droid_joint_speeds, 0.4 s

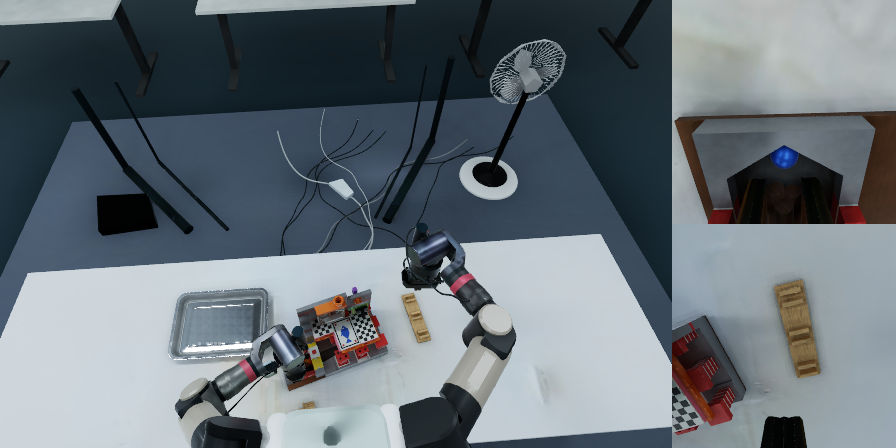R joints -84 -65 53 -70 -84 90 -60, 463 -307 237, -1 0 -100, -8 -100 0, 0. L joints -46 37 -45 -102 40 87 -73, 294 118 28, 1 -4 -100, 97 26 0, 21. Camera -96 -14 1426, 57 -3 -82, -8 -100 -2

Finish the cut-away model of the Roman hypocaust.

[0.00, 0.00, 0.00, 0.00, 0.00, 0.00, 0.00, 1.00, -0.02, -0.03, -0.01, 0.02, -0.01, 0.01, -0.01, 1.00]
